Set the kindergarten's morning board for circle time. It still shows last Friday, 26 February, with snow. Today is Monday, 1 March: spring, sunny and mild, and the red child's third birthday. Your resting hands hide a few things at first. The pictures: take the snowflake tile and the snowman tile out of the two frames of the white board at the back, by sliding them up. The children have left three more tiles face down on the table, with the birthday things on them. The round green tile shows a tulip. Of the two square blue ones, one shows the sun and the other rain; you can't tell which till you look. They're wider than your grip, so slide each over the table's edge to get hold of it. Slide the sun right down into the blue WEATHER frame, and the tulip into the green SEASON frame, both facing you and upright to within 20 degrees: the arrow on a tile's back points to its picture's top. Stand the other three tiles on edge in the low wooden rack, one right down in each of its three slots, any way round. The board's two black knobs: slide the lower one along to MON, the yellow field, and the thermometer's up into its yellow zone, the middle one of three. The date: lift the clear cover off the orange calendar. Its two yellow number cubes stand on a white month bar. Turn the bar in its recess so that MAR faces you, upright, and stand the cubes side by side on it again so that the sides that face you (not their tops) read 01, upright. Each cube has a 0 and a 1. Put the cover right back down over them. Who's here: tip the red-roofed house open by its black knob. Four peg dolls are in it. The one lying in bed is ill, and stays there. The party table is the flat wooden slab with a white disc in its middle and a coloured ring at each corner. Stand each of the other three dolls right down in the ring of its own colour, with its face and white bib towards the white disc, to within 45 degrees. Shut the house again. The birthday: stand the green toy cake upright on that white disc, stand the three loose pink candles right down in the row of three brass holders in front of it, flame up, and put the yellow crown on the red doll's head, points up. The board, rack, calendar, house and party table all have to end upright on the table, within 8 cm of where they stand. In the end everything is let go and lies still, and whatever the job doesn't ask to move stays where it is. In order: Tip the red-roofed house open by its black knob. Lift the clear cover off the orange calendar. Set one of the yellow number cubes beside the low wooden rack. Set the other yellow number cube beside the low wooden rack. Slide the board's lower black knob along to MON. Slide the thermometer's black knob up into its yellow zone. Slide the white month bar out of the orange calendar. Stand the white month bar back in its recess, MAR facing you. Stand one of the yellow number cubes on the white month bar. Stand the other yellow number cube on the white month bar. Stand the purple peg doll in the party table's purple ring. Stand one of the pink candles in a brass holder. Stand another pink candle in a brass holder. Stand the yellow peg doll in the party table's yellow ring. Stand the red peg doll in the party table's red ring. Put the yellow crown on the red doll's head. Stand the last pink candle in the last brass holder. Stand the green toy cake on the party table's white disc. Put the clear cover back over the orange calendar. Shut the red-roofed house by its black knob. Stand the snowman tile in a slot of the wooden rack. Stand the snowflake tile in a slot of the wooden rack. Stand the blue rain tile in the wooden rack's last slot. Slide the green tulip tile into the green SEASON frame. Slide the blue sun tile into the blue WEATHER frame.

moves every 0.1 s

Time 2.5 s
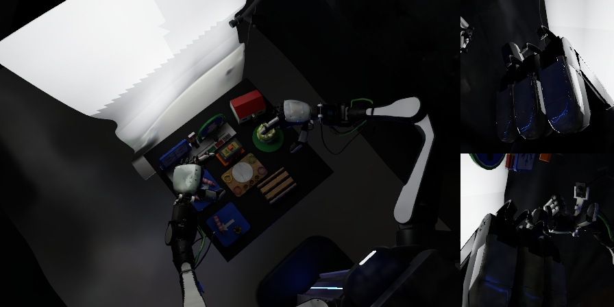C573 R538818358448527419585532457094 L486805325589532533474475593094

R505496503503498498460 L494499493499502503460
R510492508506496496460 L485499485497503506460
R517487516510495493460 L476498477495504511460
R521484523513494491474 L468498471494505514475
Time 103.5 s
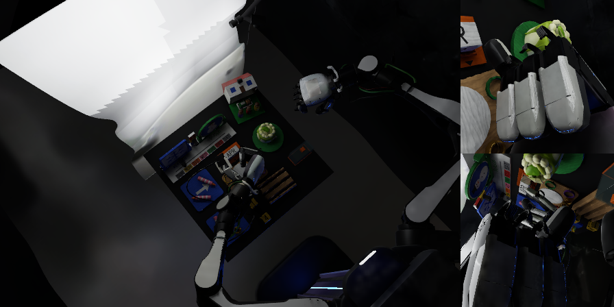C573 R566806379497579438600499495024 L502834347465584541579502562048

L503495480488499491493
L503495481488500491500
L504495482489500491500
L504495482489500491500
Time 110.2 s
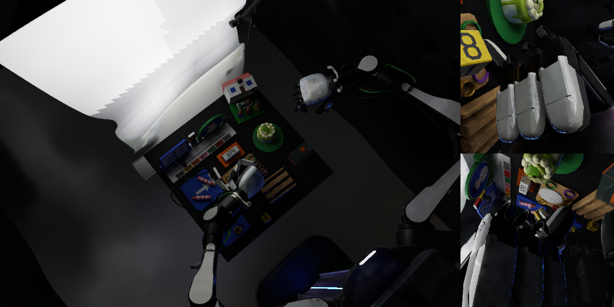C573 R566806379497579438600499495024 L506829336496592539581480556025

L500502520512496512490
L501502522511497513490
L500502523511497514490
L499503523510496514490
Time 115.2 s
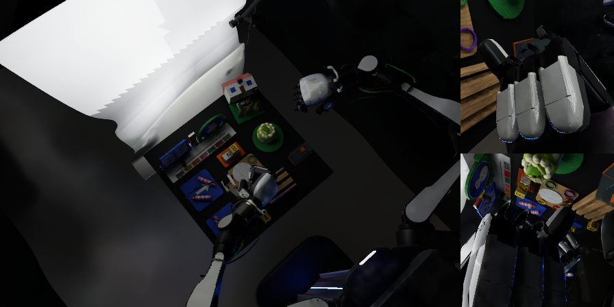C573 R566806379497579438600499495025 L516826325495595530581487557036

L509497468486501491500
L511499468485501491500
L511501469486500492500
L506499483493500497500
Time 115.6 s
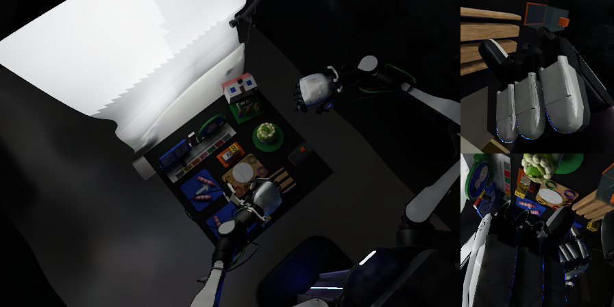C573 R566806379497579438600499495025 L521828313508599508579489560036

L507502482492501497500
L511506475487500494500
L509504481491501496500
L507504484493501498500
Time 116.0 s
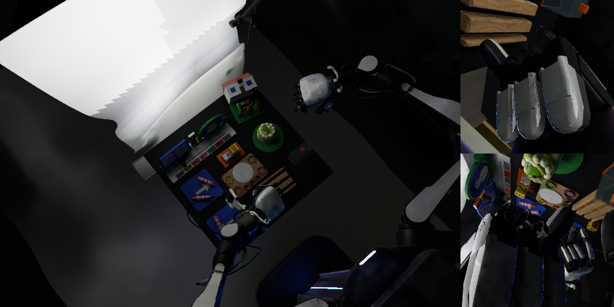C573 R566806379497579438600499495025 L524830305514599493578493562036

L507506482491500497500
L507506483492500497500
L506504487494501498500
L505503491496501499500
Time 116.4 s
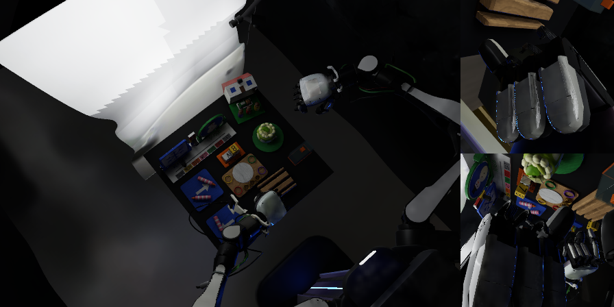C573 R566806379497579438600499495025 L527833299518597481577497563036

L504502494498501499500
L505502494498501499500
L505503495497501499500
L506503495498501499500
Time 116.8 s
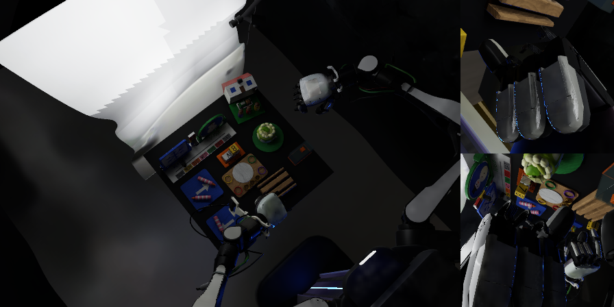C573 R566806379497579438600499495025 L527834296520595477577499564036

L505502496498501499500
L506502495498501499500
L505501498
L504500499
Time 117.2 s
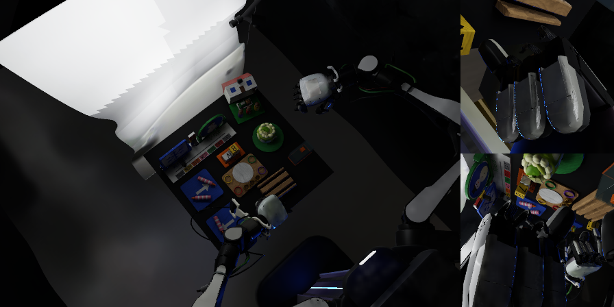C573 R566806379497579438600499495025 L528836295520595475577501564036

L503499500
L503498501
L503498501
L502499501
hold
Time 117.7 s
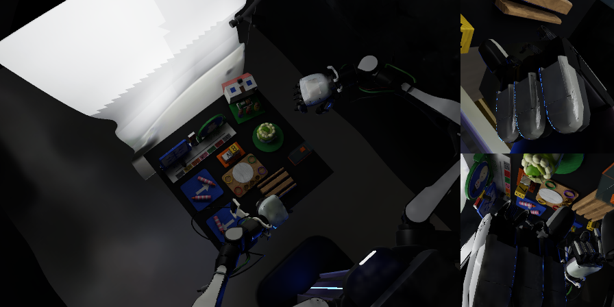C573 R566806379497579438600499495025 L529836294520595475577501564036

hold
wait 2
L499505501
L498510501
L499509500
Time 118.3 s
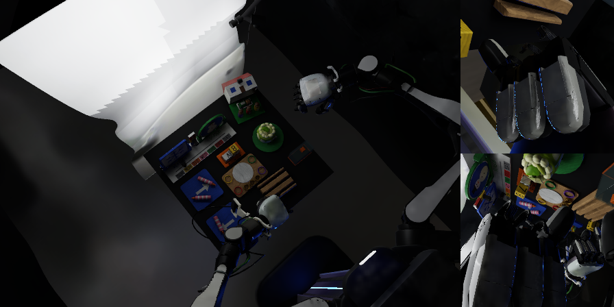C573 R566806379497579438600499495025 L529837295520595475578500563036

L498509500
L499508500
L500509500
L500509500499500499500
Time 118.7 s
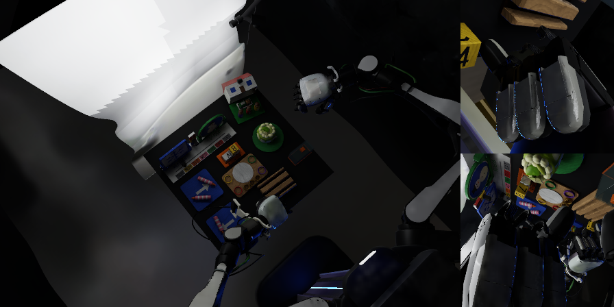C573 R566806379497579438600499495025 L529840295520595475578500563036

L500509500
L499507500
L500506499
L500504500500500500475
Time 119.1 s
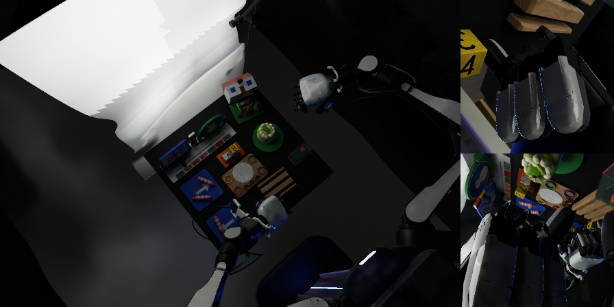C573 R566806379497579438600499495025 L529842295521595475578500563034

L499502500500500500475
L499501500500500500483
L499501500500500500491
L499501500500500500492
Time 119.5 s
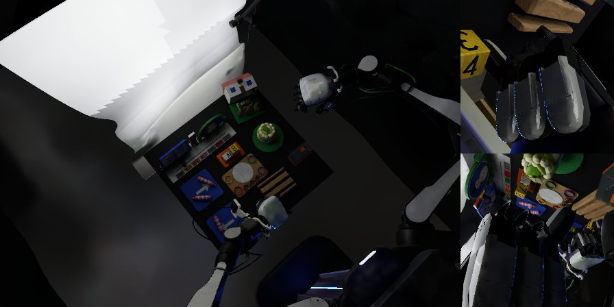C573 R566806379497579438600499495025 L529842295521595475578499562025

L498501500499500500492
hold
hold
hold
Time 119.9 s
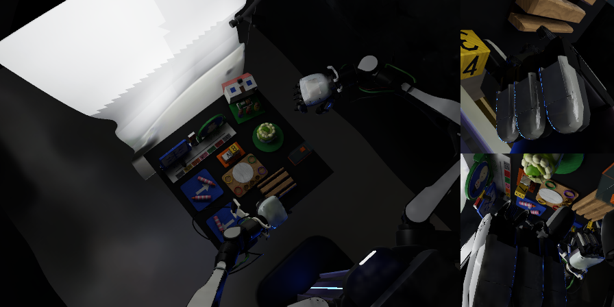C573 R566806379497579438600499495025 L529842295521594475578499562025

hold
L498496500500499501490
L497492500
L494480504501496501490
L493469508501493500490
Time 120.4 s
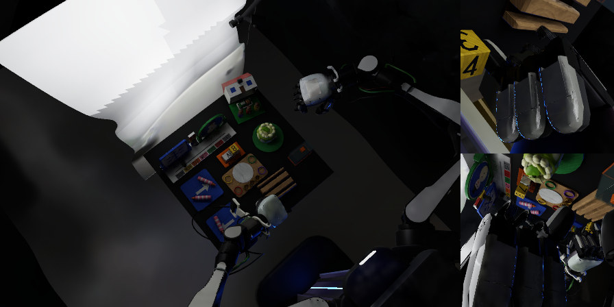C573 R566806379497579438600499495025 L528839296522594474576500565025

L489463516501486501490
L485463522501482501490
L485472526502481501490
L487481527503482501490
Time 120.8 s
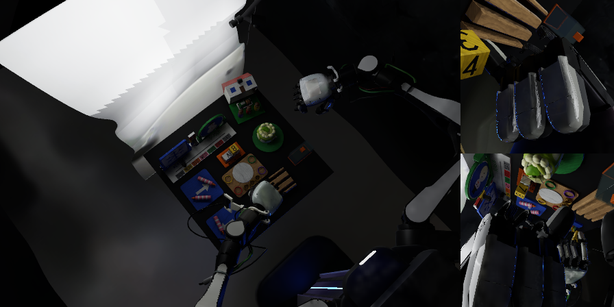C573 R566806379497579438600499495025 L523827304527594480558500582025

L487490526501481501490
L485494526500480500490
L486495527501481501490
L486496527501480501490
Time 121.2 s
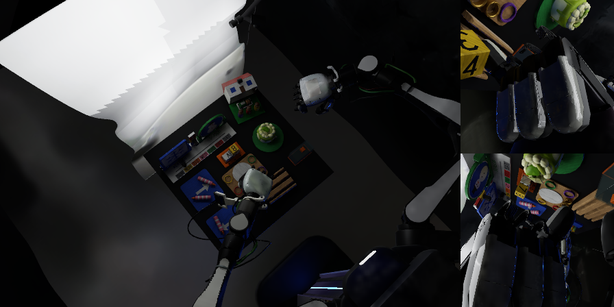C573 R566806379497579438600499495025 L516825314530595489533501595025

L488496526500480500490
L489496527500481499490
L490496527500481499490
L489496527501480500490
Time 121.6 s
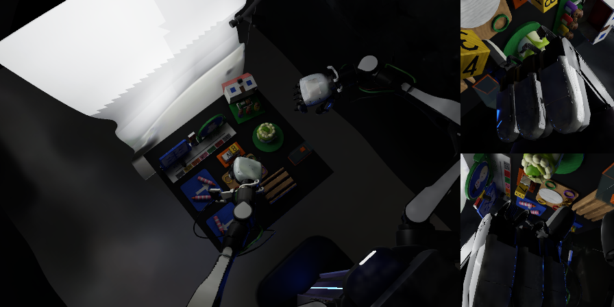C573 R566806379497579438600499495025 L510824323532595497504501600025

L490495528501480500490
L489495528501481500490
L490495529501481499490
L489496528501481500490
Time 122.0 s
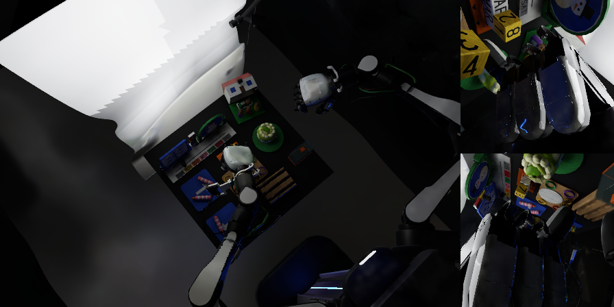C573 R566806379497579438600499495025 L504822333532595507476501597025

L489497529501481500490
L490499529500481500490
L492508526500482500490
L494515523501485500490
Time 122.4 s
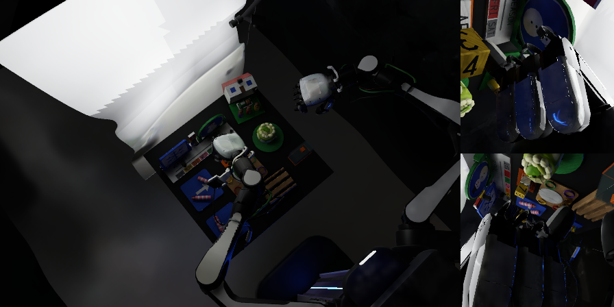C573 R566806379497579438600499495025 L498823343529594516451500587025

L496517518500489500490
L499512511499494500490
L500510508500496500490
L500510507501496500490
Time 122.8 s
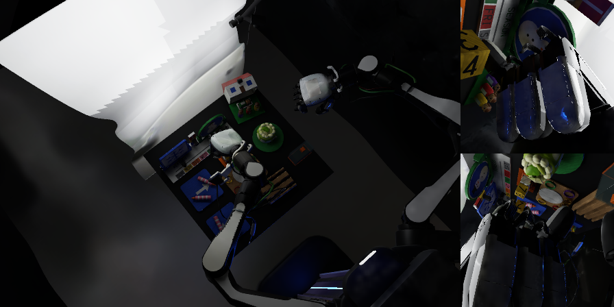C573 R566806379497579438600499495025 L497828348527594519443500582025

L499511505500497500490
L499509504500497500490
L499507504
L499507504500498500490
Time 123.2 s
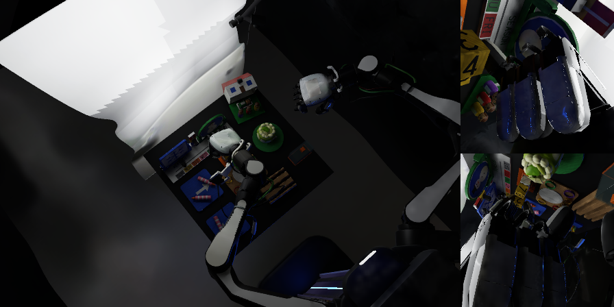C573 R566806379497579438600499495025 L496831349526594520440500580025

L500506504
L501505503
L502505502
L502504501
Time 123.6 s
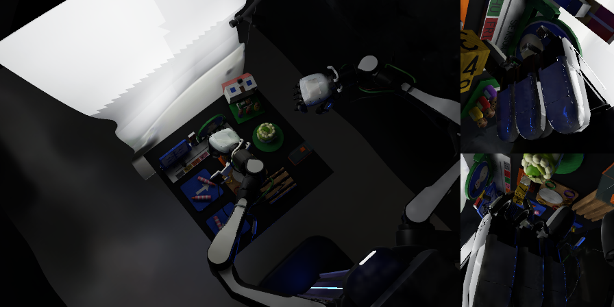C573 R566806379497579438600499495025 L495833350525595520438500579025

L502502501
L502500501
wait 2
L501501500500500501490
L500502500499500502490
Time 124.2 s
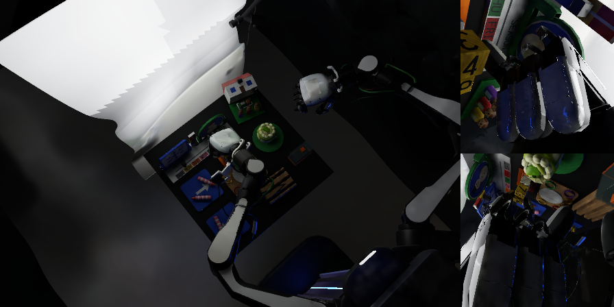C573 R566806379497579438600499495025 L496834350525595520439499579025

L501504500499500503490
L500505499
L501503499
hold
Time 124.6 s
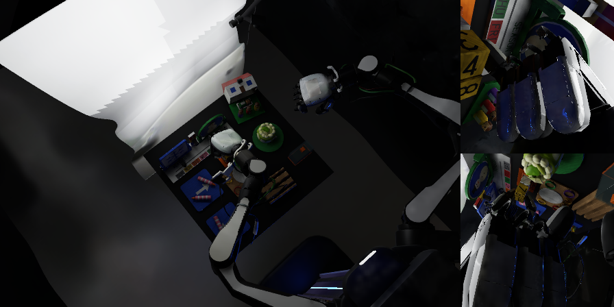C573 R566806379497579438600499495025 L496835350523595519439499579025

hold
hold
L499500500500500501517
L499500500500500501517
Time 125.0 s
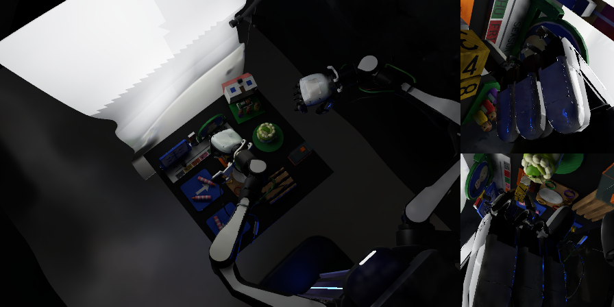C573 R566806379497579438600499495025 L496835350522596519439498579027

L500500500500500500510
L500501500499500500507
L499500500500500500506
L500500500500500500505
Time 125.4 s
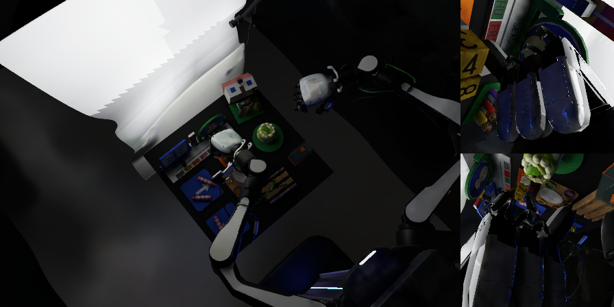C573 R566806379497579438600499495025 L496835350522596519439498579032

hold
L498495499
L497490499
L498481500
L498473501
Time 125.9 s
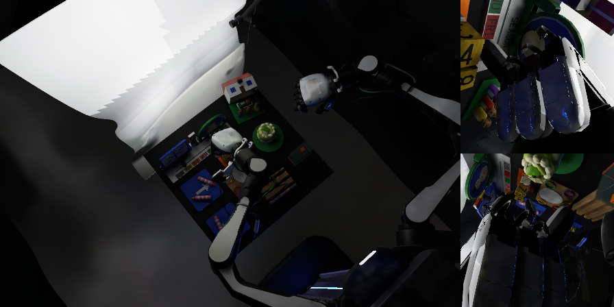C573 R566806379497579438600499495025 L496831350522596518439499580032

L503477515503503501500
L509485528504507501500
L507493523502506501500
L512499527501507501490
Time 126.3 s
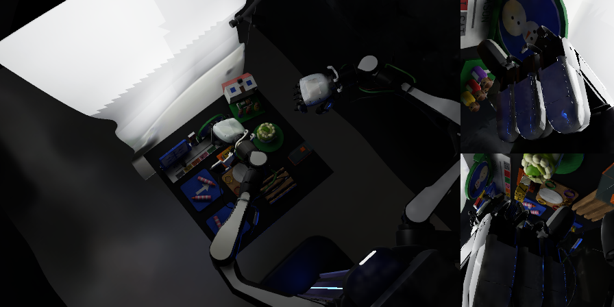C573 R566806379497579438600499495025 L497826357522596520445495583032

L512502533502509501490
L514504538503510501494
L515504538502510502500
L515504538502510502500
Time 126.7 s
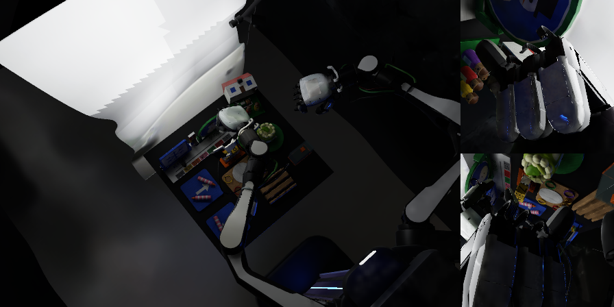C573 R566806379497579438600499495025 L501827370522596520456492589027

L515504537502510502500
L511502524501507501500
L510502521501505501500
L509502521501505501500
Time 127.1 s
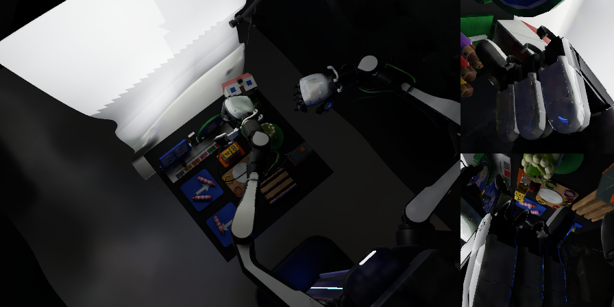C573 R566806379497579438600499495025 L504828380522596519464490593027

L508502520501505501500
L508501518501505501500
L507501515501504501500
L505501512500503501500
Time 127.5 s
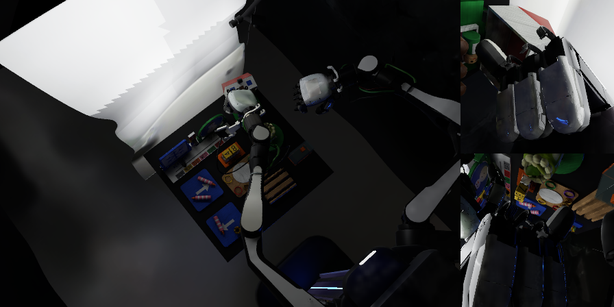C573 R566806379497579438600499495025 L506829386522596519470488595027

L504500507
L504499506500502500500
L504500507
L503500508501502500500
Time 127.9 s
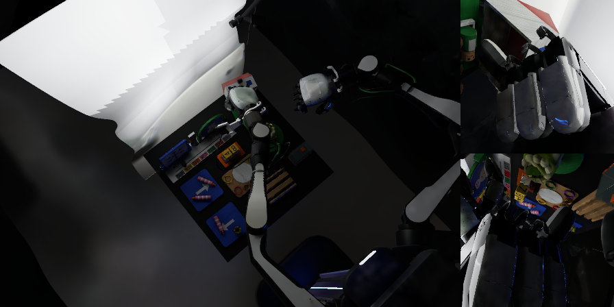C573 R566806379497579438600499495025 L507829388522596518472488595027

L504500508
L504500507500502501500
L503500504
L502500502
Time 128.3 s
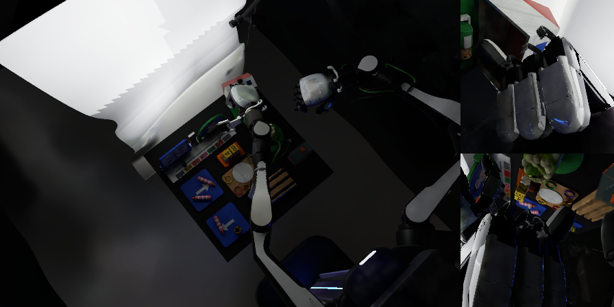C573 R566806379497579438600499495025 L508829390521596518474488596027

hold
hold
hold
L501505500
L501510499
